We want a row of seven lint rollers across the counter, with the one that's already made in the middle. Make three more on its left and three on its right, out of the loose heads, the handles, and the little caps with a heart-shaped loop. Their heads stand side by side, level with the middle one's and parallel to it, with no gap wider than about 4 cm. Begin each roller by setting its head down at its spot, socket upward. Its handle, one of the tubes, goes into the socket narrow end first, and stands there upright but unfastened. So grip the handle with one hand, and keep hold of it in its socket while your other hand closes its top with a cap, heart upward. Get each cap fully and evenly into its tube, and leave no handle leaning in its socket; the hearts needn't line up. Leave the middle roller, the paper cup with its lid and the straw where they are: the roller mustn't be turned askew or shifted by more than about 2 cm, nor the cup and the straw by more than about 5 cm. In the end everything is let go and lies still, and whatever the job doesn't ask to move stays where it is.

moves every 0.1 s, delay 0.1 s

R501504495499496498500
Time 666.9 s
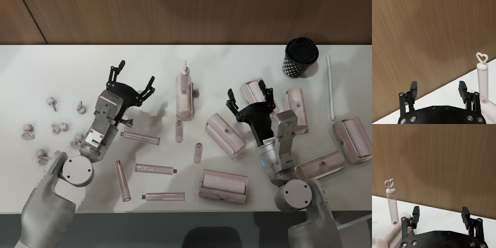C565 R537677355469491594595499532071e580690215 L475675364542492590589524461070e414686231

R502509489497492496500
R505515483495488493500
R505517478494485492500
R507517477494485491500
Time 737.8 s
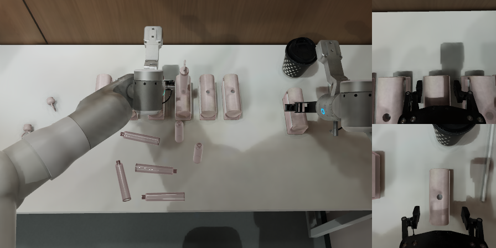C565 R577696352499589545600500501070e615638253 L483709377500582558600500500053e428636283

hold
R499509505
R499518510
R497526510
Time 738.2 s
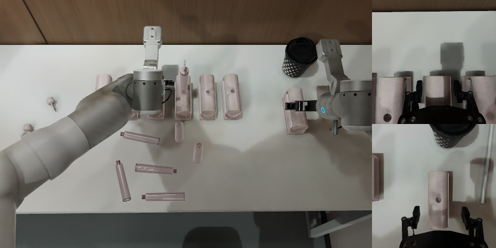C565 R578697354499589546600500501070e615638254 L483709377500582557600500500053e428636283

R498531508
R498527506
R498522504
R498513501499500500460
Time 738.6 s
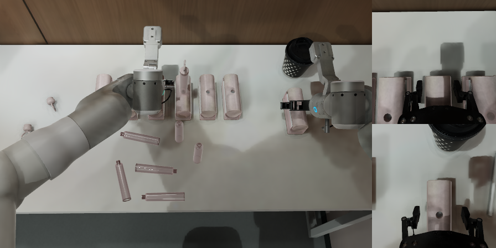C565 R578706359499589546600500501070e612641257 L483709377500582557600500500053e428636283

R498508498499500500460
R498505498499500500460
R498505498499500500460
R498505497499500500460
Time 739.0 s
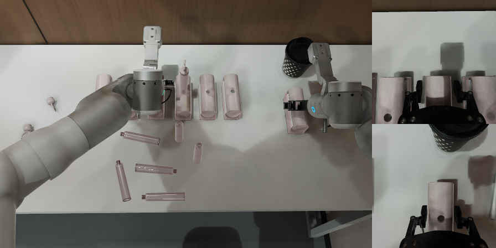C565 R577707359499589546600500501046e611642257 L483709377500582557600500500053e428636283

R499505497499500500460
R498496498 L500490498
R497487498 L500479497
R485481505e496490509 L499472495500503501500
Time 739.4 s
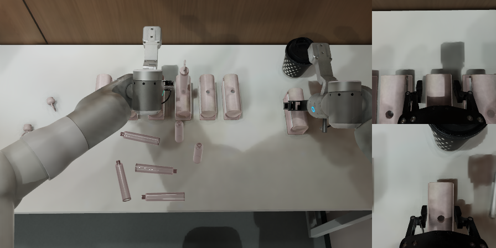C565 R577707358500590544600500500046e610641258 L483707376500582557600500500053e427635283

R474476514502499500490e489489516 L497472492500506502500
R476479515503499500490 L496479494501505501500
R478487513 L492486494501509504500
R475492513 L487490492500516507500
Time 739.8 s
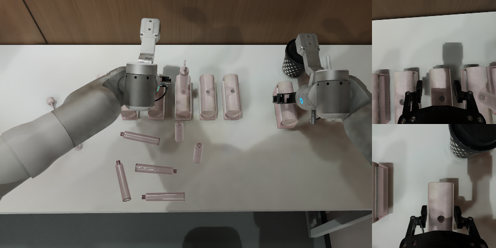C565 R569702361499589545600500501046e607639263 L481698373502582557600503492053e421631282

R470494513 L483492491500518508500
R473495513 L481494490500517508500
R476499511 L482497488500517508500
R477501509 L482497488500516509500
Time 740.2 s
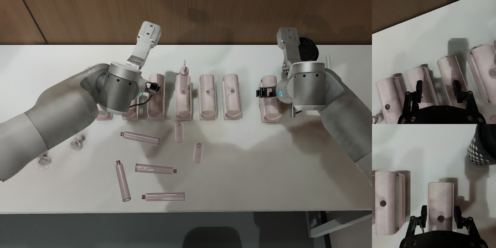C565 R556703366499589545600500501046e599640269 L474696368508582556592516464053e412625279

R487500506 L489498493500509505500
R492503505500501500490 L491497493500509505500
R494507505 L490498491499512506500
R492507503 L489498492499510505500e490495494
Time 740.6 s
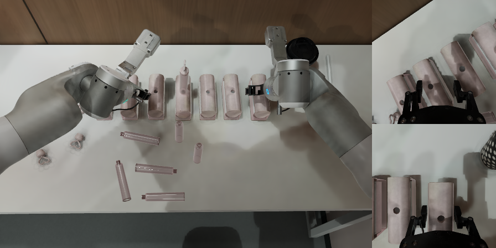C565 R552704368499589545600500501046e595641271 L470696365509583555585523452053e407622277

R496506501 L490498494500508505500
R499505501 L493499494500507504500
R501504501 L494499495499506503500
R500504501 L494499495499506503500
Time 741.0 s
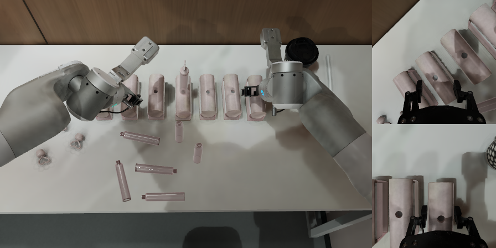C565 R551707368499589545600500501046e593642272 L466695362510584553576528441053e403620274

R500502501 L496498498500504502500
R500503500 L496499497500503502500
R500505500 L496499496500505503500
R500505499 L496499496500504502500e499489498
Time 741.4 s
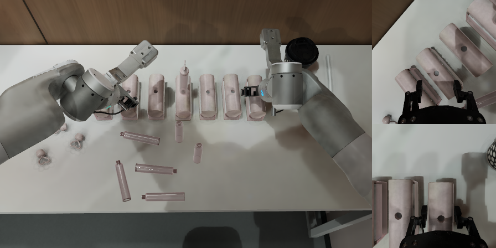C565 R551707369499589545600500501046e593642272 L464695361511585552572530437053e402618274

R501505498 L497498498e500491500
R501505498 L498498500
R501505498
R501505498
